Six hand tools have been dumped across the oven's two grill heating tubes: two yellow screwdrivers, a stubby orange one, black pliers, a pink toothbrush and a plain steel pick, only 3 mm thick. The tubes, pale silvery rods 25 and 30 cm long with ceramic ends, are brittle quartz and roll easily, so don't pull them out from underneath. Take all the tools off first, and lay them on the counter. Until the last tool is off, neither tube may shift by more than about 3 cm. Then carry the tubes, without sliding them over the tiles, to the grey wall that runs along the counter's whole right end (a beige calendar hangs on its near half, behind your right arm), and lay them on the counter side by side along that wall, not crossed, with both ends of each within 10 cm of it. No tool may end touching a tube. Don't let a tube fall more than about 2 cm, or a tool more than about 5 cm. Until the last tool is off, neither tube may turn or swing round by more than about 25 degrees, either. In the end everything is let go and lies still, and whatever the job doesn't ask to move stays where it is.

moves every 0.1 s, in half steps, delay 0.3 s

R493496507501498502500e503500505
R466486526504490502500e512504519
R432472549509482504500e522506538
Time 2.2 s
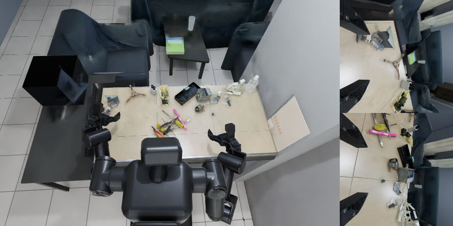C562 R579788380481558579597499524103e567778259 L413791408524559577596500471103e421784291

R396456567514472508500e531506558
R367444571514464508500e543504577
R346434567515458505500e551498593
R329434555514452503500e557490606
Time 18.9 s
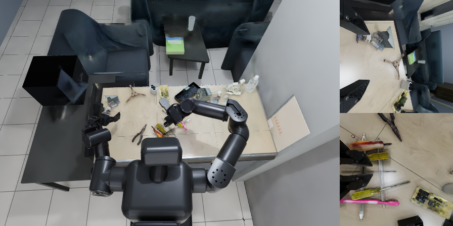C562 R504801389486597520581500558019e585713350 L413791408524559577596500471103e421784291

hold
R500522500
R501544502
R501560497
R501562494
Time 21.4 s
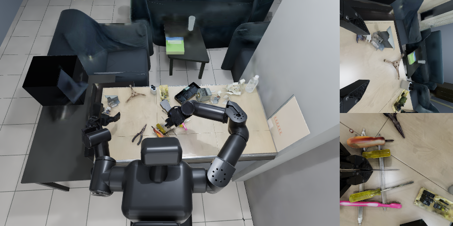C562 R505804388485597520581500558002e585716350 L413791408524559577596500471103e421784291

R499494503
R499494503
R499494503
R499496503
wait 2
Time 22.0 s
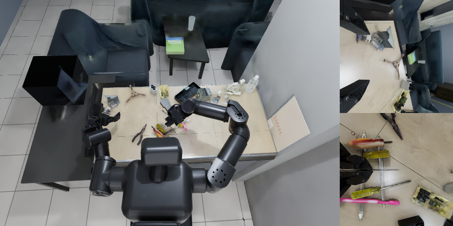C562 R505803389485597521581500558002e586714349 L413791408524559577596500471103e421784291

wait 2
R525500503
R552500508
R568500512
R567500510
R567500510
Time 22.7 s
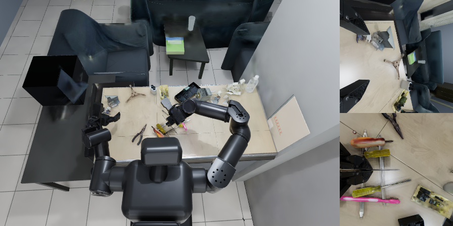C562 R509802390485597521581500559002e589713348 L413791408524559577596500471103e421784291

R567500510
R567500510
R567500510
R567500510
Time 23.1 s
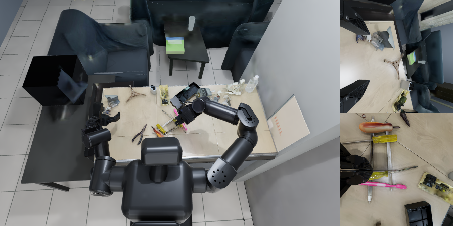C562 R523802392485597521581500559002e597712342 L413791408524559577596500471103e421784291

R566500511
R567500510
R568498512
R568498512
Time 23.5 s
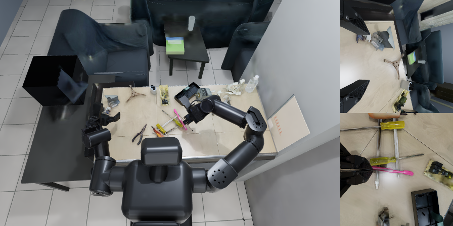C562 R536803393485597521581500559002e603711336 L413791408524559577596500471103e421784291

R568500512
R567504510
R567506510
R541504505
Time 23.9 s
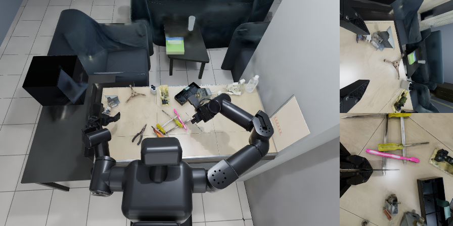C562 R548803395485597521581500559002e608711331 L413791408524559577596500471103e421784291

R530520503
R527532502
R529536498
R517534497e505520492
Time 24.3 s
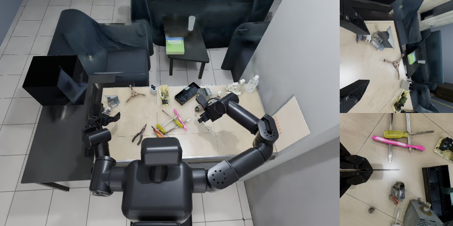C562 R558804398485596522581499559002e611711327 L413791408524559577596500471103e421784291

R507530496e502520496
R501528494
R501522497
R499518498
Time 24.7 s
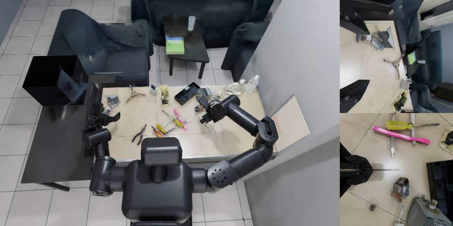C562 R562809398486597522581499559002e612713326 L413791408524559577596500471103e421784291

R498518497
R500516496
R500516496
R501514497
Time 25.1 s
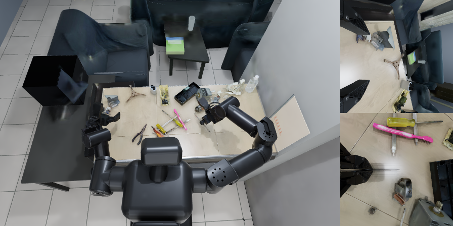C562 R562813398485597521581499558002e612715326 L413791408524559577596500471103e421784291

R501512497500500500514
R499510498500500500513
R501508497500500500510
R501506497
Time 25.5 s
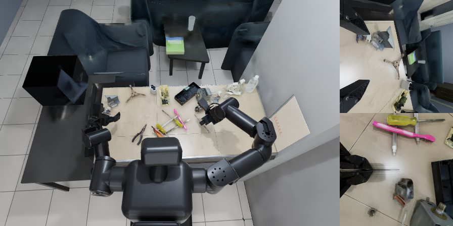C562 R562814398485597521581499558004e611716326 L413791408524559577596500471103e421784291

R501504497
R501504497
R501504497
R501504497
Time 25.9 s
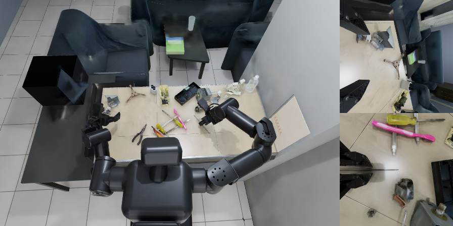C562 R562815398485596522581499558013e611716326 L413791408524559577596500471103e421784291

hold
hold
hold
hold
R500476500
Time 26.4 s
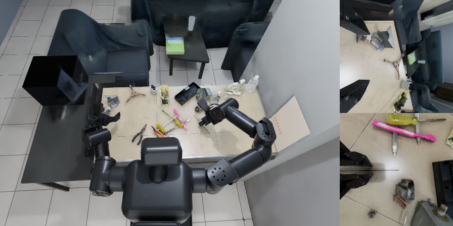C562 R562815397485597521581499558013e612716326 L413791408524559577596500471103e421784291

R500452500
R498432508501498502524
R498428508503496501524
R479436508503496501518
R463444509503494501506
R444466512500492500500
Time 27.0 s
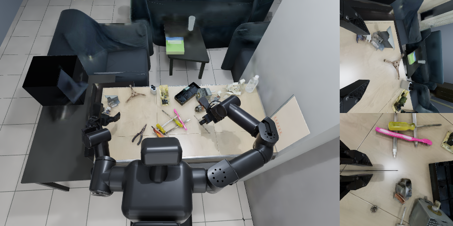C562 R563807397485597520581500559025e612713326 L413791408524559577596500471103e421784291

R435484512500494500500
R431496510500494500500
R433498509501494502500
R432500507501494502500
